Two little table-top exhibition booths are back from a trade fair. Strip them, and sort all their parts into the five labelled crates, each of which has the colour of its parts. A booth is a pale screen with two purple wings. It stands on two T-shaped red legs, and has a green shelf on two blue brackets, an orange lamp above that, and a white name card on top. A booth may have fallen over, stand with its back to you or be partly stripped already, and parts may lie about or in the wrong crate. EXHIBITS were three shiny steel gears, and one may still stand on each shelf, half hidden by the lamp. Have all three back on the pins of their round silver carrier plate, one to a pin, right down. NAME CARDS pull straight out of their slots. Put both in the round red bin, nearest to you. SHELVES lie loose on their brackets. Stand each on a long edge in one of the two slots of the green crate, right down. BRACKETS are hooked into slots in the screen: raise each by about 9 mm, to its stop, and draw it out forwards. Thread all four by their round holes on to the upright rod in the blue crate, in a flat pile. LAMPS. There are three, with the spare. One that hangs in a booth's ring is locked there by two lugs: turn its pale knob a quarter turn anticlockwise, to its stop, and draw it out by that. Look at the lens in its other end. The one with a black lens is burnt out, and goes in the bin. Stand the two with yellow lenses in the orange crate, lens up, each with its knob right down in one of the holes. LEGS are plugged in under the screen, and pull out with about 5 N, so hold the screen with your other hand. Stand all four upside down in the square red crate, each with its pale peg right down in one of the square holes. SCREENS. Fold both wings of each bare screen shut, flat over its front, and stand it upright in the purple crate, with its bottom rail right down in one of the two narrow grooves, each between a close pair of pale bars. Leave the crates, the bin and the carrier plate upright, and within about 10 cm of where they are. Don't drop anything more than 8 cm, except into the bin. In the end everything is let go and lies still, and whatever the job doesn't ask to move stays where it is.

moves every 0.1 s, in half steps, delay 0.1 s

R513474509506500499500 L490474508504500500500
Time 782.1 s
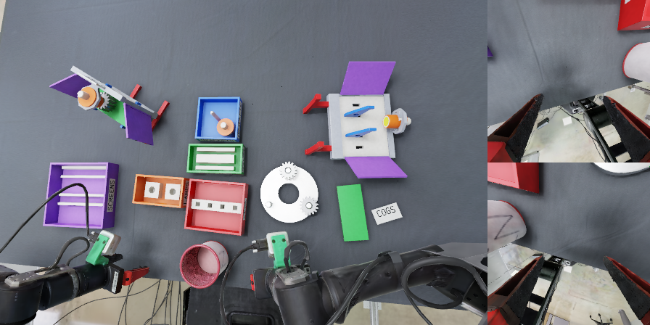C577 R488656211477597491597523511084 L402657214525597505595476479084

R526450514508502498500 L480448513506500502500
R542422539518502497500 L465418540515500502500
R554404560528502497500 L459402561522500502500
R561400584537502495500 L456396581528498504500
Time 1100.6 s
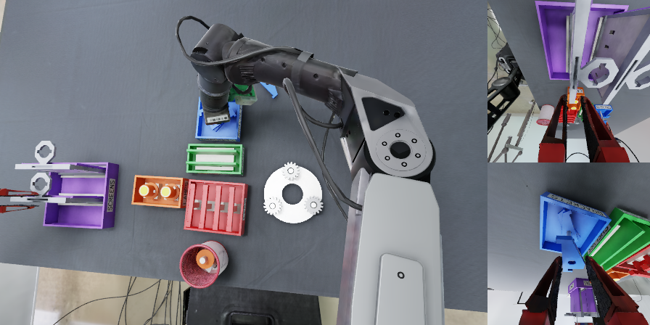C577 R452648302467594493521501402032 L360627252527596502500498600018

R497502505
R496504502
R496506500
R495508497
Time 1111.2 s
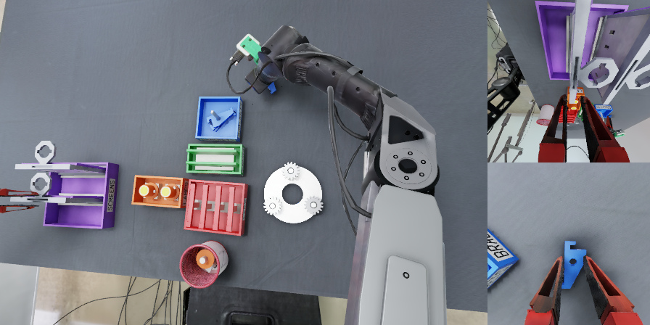C577 R482667330477593527574499567026 L360627252527596502500498600018

R499512490
R499512490
R498512492
R496512491
R498512489
R498512489
R499512490
R499512490497500501521
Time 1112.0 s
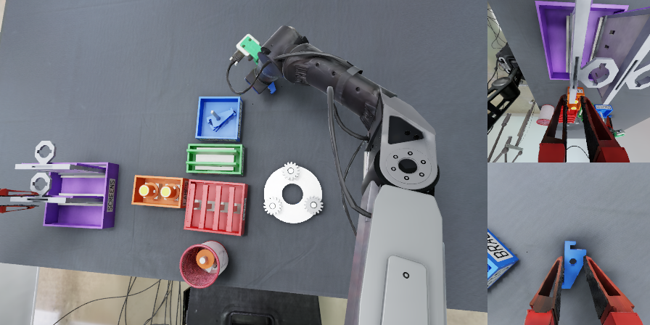C577 R482667330477593528574498567026 L360627252527596502500498600018

R499512490497500501521
R496512488494500501513
R497506493
R496502495
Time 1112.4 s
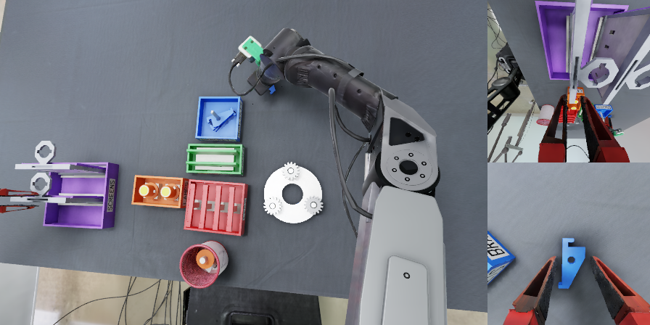C577 R483668330477594527574499567047 L360627252527596502500498600018

R496502495
R497502498
R498502496
R497502498
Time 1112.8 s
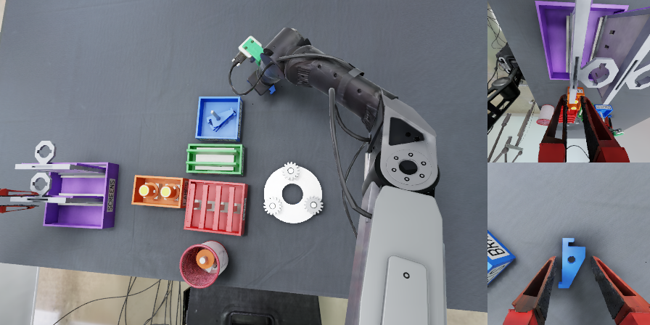C577 R483668329477594526574499567047 L360627252527596502500498600018

R506474494
R515448491501502498500
R521428497
R533416512507502500500
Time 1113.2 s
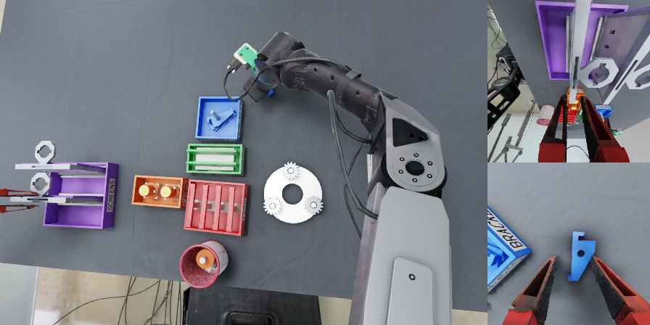C577 R481665323477595522574502568047 L360627252527596502500498600018

R531434522509502501500
R520458525509502501500
R512474522506502502500
R507480519
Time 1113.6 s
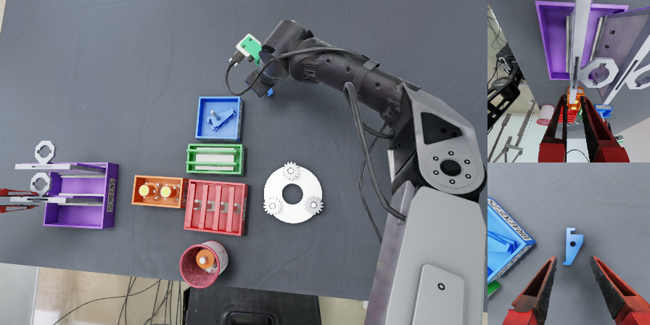C577 R484658324477594524574501568047 L360627252527596502500498600018

R507480519506502502500
R505480518506502502500
R508484514
R507488512
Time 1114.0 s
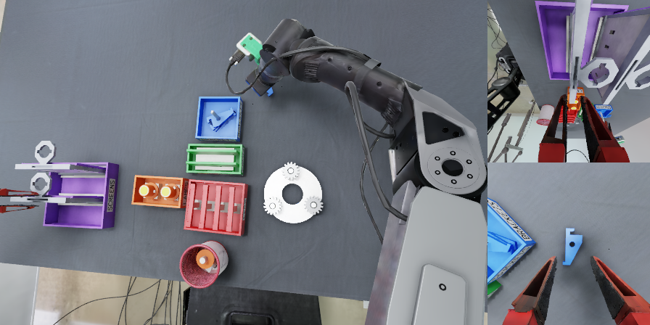C577 R485657325477594525574500567047 L360627252527596502500498600018

R503494507
hold
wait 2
R486498508
R471498515501498498500
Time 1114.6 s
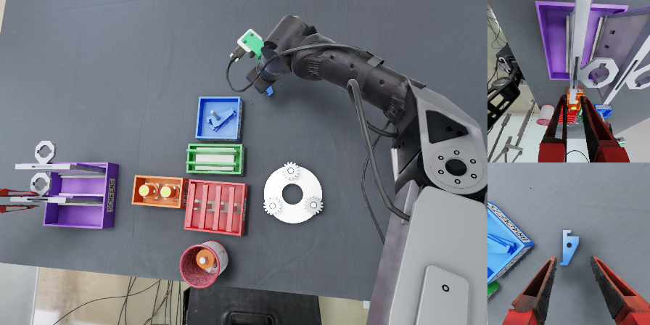C577 R486657326477594526575500567047 L360627252527596502500498600018

R474498512
R473498502
R487500499
R494500498
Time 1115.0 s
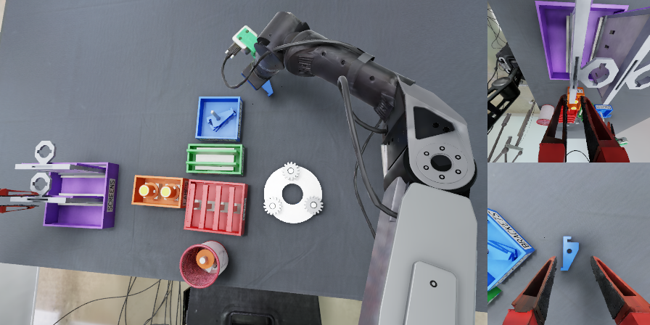C577 R483656328478594526574499567047 L360627252527596502500498600018

R495500497
R495500497
R496500500
R497502498
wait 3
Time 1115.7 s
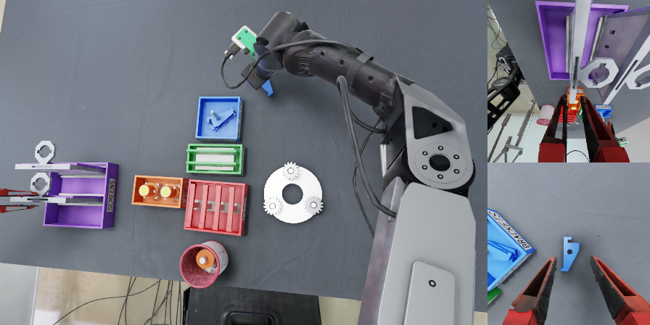C577 R482656328478594526574499567047 L360627252527596502500498600018

R496522500
R492542502
R485556505
R480562502
R480550502
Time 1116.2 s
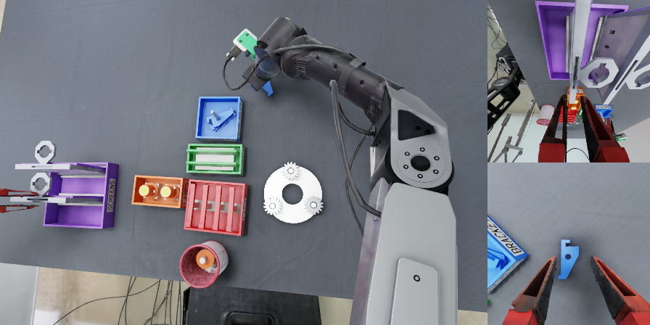C577 R482664330478594527574498567047 L360627252527596502500498600018

R483538501
R488520500
R492510497
R496504500499500502478
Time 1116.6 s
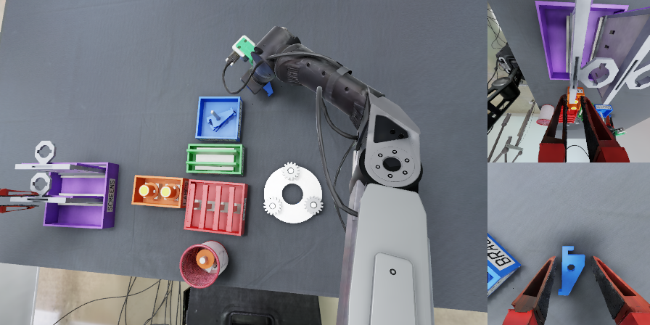C577 R479668330478594526574499567043 L360627252527596502500498600018

R498504499499500502478
R500504500499500502488
R501504498499500502494
R501504498500500500494
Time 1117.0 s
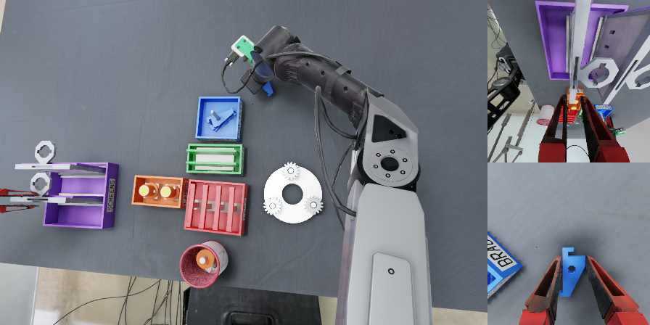C577 R479668331477594526574499568032 L360627252527596502500498600018

R501504498500500500494
R501504498500500500504
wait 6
R501476498
R504448500
R481418485502488501500
R466396476504478500500
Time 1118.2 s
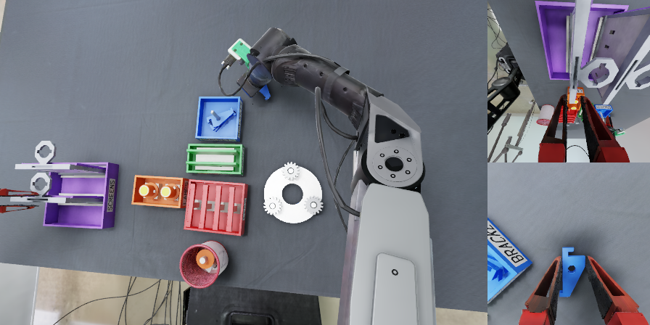C577 R476664326476594523571501570032 L360627252527596502500498600018

R442398454504466500500
R425406438504458500500
R417420433504456500500
R418428436504458500500
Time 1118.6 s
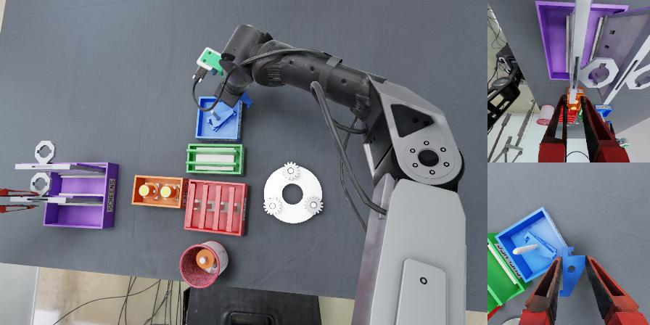C577 R462649313470594517550501586032 L360627252527596502500498600018

R432444450503468499500
R444456462502474501500
R462484478502484501500
R478504493503492499500
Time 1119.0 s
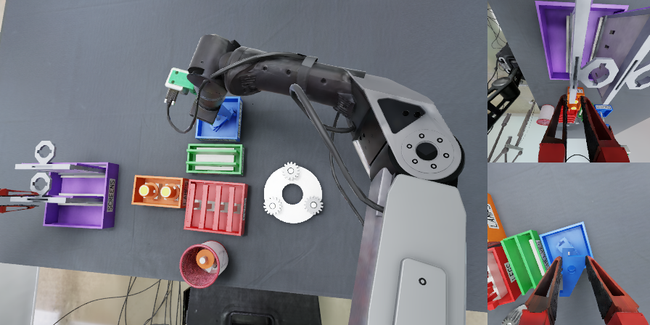C577 R452644305467594511534501594032 L360627252527596502500498600018

R490512501
R492512502
R496506507
R496500507
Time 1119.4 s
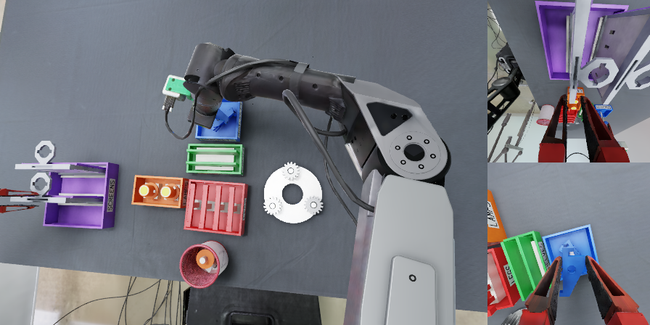C577 R451647304467594511533501594032 L360627252527596502500498600018

R496494507
R496492507
R496490507
R497488508
